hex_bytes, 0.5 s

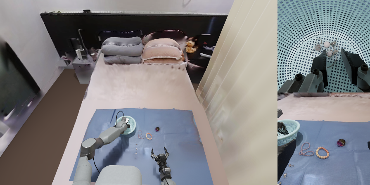R 161 1154 465, -10 24 97, 100 2 9, 100. L -122 1363 784, 9 86 50, 98 0 -18, 22. Camera 1395, 0 73 69, 100 0 0

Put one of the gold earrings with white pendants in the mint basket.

80080080080080080000081D80A790800800800A28
